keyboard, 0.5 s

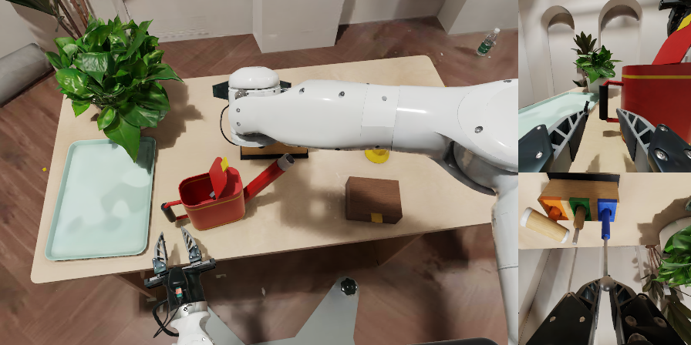R -18 537 522, -3 61 79, -100 0 -4, 7. L -192 736 245, -29 0 96, 96 0 29, 41. Camera 817, 0 88 48, 100 0 0

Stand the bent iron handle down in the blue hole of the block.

R> f45 s1 x7
